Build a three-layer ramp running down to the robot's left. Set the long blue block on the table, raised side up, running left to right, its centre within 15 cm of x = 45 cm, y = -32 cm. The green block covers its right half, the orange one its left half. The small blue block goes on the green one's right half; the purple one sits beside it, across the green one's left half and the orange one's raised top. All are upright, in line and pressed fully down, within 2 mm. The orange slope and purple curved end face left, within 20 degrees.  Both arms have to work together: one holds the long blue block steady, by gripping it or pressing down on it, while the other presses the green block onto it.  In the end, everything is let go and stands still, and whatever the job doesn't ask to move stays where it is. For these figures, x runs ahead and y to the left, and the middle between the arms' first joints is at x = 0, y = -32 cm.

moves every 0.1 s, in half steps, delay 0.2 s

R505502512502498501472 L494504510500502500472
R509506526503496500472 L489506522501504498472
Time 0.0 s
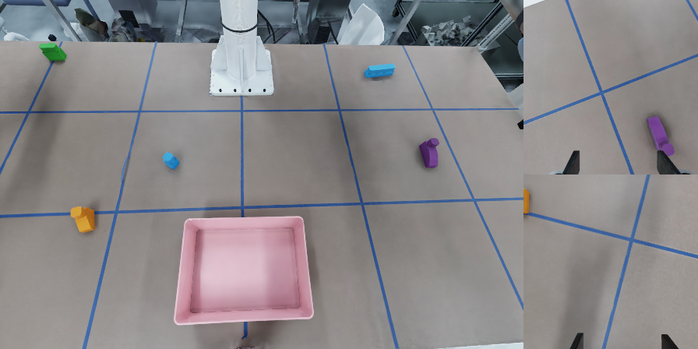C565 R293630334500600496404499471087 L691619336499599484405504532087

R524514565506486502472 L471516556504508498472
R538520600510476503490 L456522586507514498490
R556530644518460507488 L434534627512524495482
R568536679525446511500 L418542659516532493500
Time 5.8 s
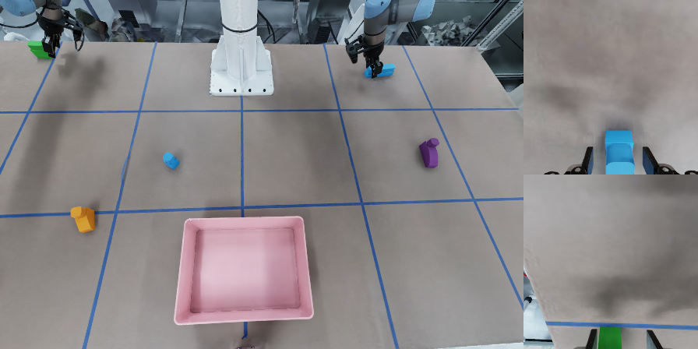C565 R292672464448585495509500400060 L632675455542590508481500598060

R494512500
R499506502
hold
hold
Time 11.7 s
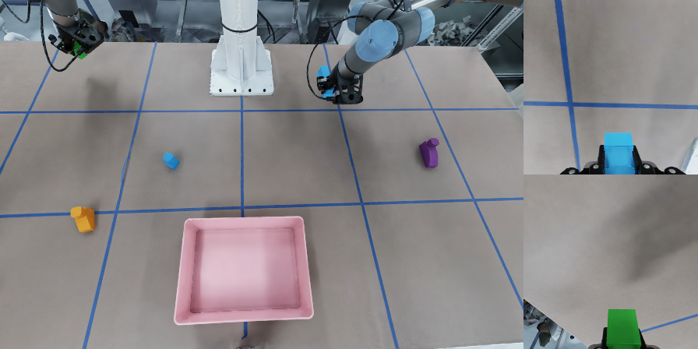C565 R336652442453584526451499413031 L565653401494590542401500486031

R697504370500608497490 L314500342502368501490
R705502364500614497490 L311500339502368501490
R710502361498620499490 L309500335502374501490
R711500359498624499490 L306500333502378501490
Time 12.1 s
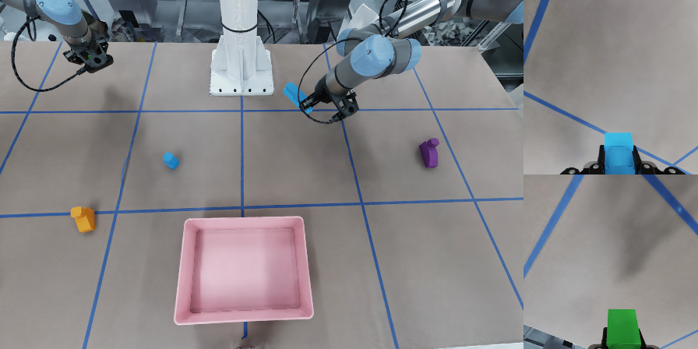C565 R357653429467585541421499438031 L543654383473591533424500436031

R713500358500626500490 L311504337500388503490
R713500358501626498490 L315506341500398503490
R713500358501626498490 L337534361500414503490
R711500357501624498490 L358560382500428503490
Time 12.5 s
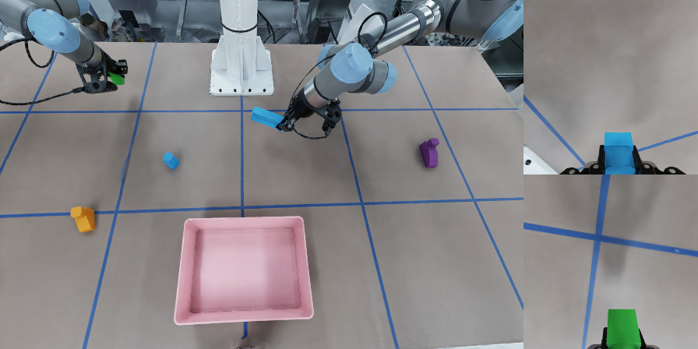C565 R382654413491585552401499485031 L521654363461591515465501406031

R710500358501624498490 L398586416499448502490
R707500358501622498490 L429602445500466500490
R707500358501618498490 L456602468500480500490
R708502360501616498490 L475594484500490500490
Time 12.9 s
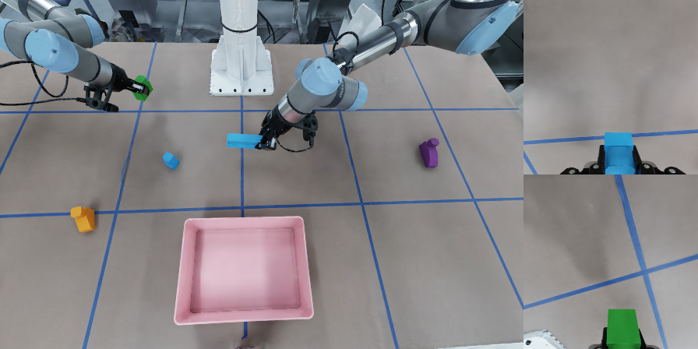C565 R407655397519586548407499537031 L504661349457590502496500400031

R708502357501612498490 L487574491
R708502357500608497490 L493556496
R708502360500602497490 L494536498
R708502360500596497490 L496520499
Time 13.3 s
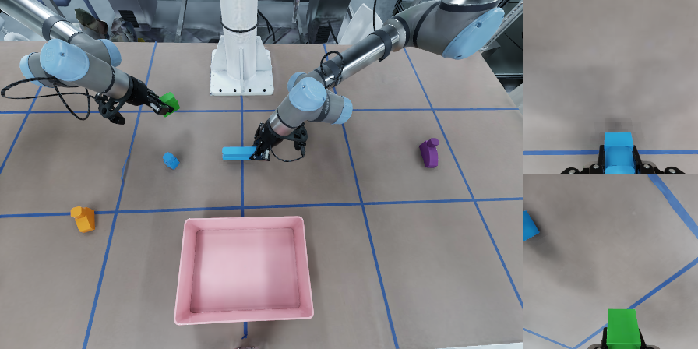C565 R432655380539586534435499576031 L500672346457590499503500400031

R705500364500586497490 L496510499
R699500367500578497490 L496504499
R682504379500564497490 L496502499
R664510390500550497490
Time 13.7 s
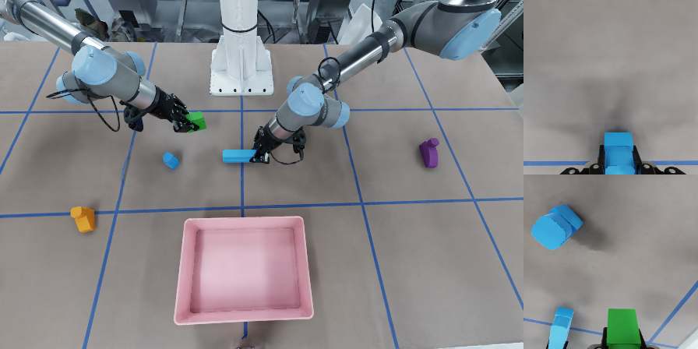C565 R456656363549586515471500596031 L500676346457590499503500400031

R635522410500534497490
R610532426500520500490
R577536450500510500490
R548536468
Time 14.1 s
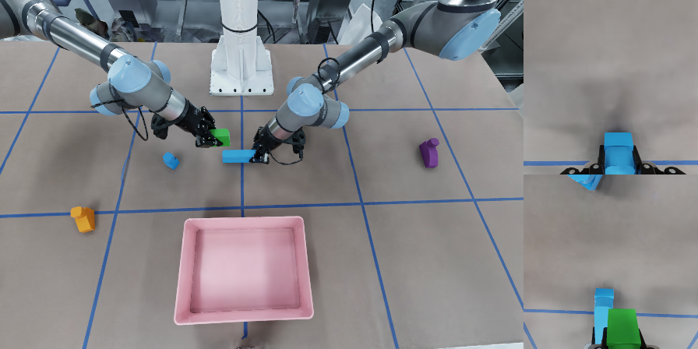C565 R476658350552585504493500600031 L500676346457590499503500400031

R528526482
R513516490
R508508494
R505504497
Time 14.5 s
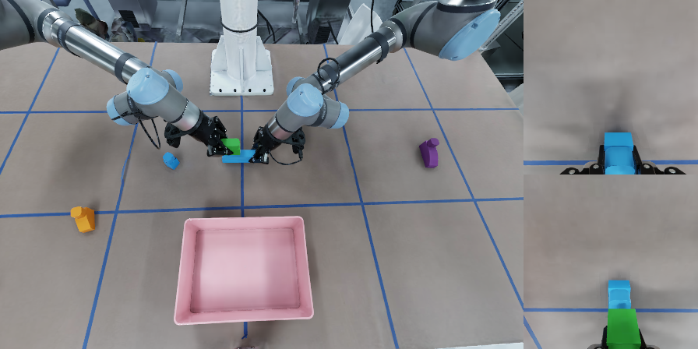C565 R483662345552585502496499600031 L500676346457590499503500400031

R504500498
R504500498
R504498498
hold
